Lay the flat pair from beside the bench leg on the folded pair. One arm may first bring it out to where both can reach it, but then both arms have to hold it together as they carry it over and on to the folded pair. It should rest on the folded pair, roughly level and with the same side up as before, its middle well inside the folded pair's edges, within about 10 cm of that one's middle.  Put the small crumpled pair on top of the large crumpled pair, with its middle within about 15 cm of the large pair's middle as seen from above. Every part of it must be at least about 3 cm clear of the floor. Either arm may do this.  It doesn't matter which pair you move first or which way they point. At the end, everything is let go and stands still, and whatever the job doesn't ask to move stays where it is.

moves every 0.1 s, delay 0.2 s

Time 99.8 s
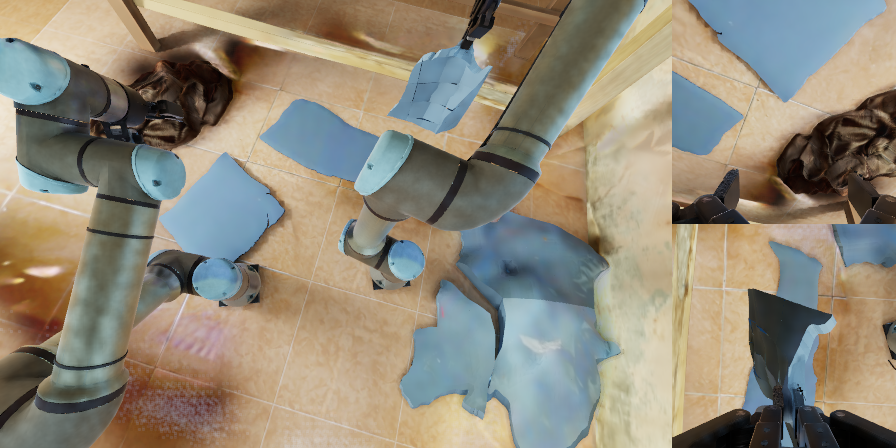C571 R578612396500600500479500402009 L396640360495586550401501488088

R394494489500487500492
R402494482500489500492
R413495477500490500492
R426496475499491500492
R441497476499492500492
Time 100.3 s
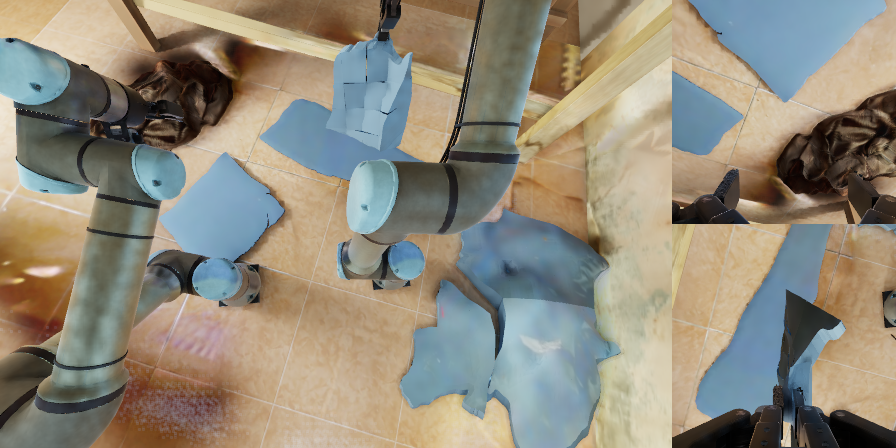C571 R524608393500600500500500400009 L396640360495586550401501488088

R457497481500495500492
R474498488500497500492
R489499495
R497500499
hold
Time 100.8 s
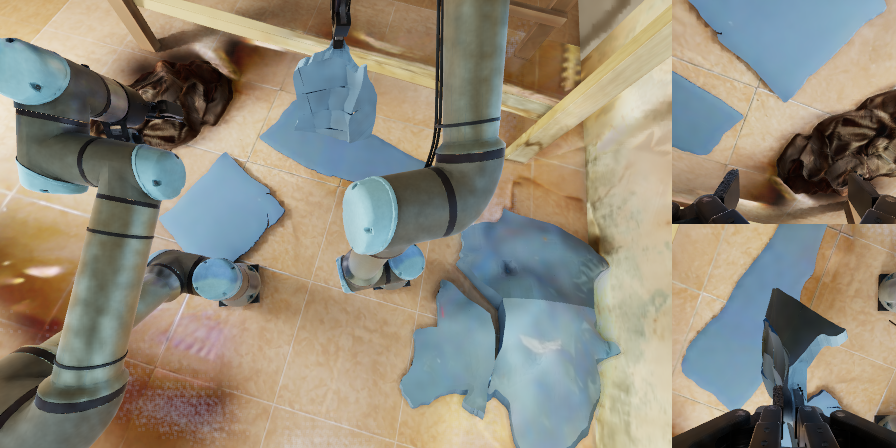C571 R502607385500600500510500400009 L396640360495586550401501488088

hold
hold
hold
hold
L503501501500501500500
